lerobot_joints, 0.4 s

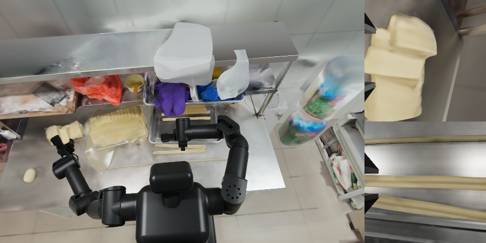R joints -86 -21 105 -97 -47 70 31, 418 -62 67, -1 0 -100, 100 0 -1, 27. L joints -14 36 24 -65 26 32 -2, 496 701 73, 72 44 -53, 52 -85 0, 63. Camera -159 -40 1373, 51 -2 -86, -6 -100 -1
{"right_j1.pos": -86.4, "right_j2.pos": -20.8, "right_j3.pos": 105.0, "right_j4.pos": -97.5, "right_j5.pos": -47.0, "right_j6.pos": 69.8, "right_j7.pos": 31.3, "right_grip.pos": 25, "left_j1.pos": -14.2, "left_j2.pos": 36.4, "left_j3.pos": 23.6, "left_j4.pos": -64.7, "left_j5.pos": 25.9, "left_j6.pos": 32.0, "left_j7.pos": -1.7, "left_grip.pos": 59}

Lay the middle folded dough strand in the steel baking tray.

{"right_j1.pos": -84.8, "right_j2.pos": -20.1, "right_j3.pos": 105.2, "right_j4.pos": -96.4, "right_j5.pos": -46.6, "right_j6.pos": 69.4, "right_j7.pos": 30.3, "right_grip.pos": 25, "left_j1.pos": -14.2, "left_j2.pos": 36.4, "left_j3.pos": 23.6, "left_j4.pos": -64.7, "left_j5.pos": 25.9, "left_j6.pos": 32.0, "left_j7.pos": -1.7, "left_grip.pos": 59}
